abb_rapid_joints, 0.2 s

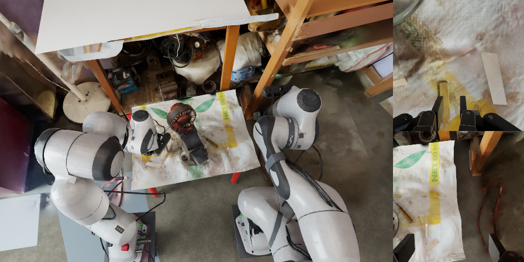R joints -4 -62 -6 -162 -2 126 -9, 347 -356 370, 44 0 -90, 1 -100 1, 88. L joints -34 4 15 -156 -4 160 106, 386 175 49, 1 0 -100, -85 53 -1, 23. Camera -181 -21 1212, 50 -3 -87, -8 -100 -1
T_ROB_R: MoveAbsJ [-4.3,-62.3,-6.0,-162.1,-2.3,125.6,-8.8], vmax, fine, tool0;
T_ROB_R: g_MoveTo 88.1;
T_ROB_L: MoveAbsJ [-34.4,4.3,15.2,-155.6,-3.9,160.2,105.6], vmax, fine, tool0;
T_ROB_L: g_MoveTo 23.2;

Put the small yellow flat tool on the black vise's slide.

T_ROB_L: MoveAbsJ [-34.7,11.2,12.7,-152.6,-8.0,163.3,105.1], vmax, fine, tool0;
T_ROB_L: g_MoveTo 23.7;
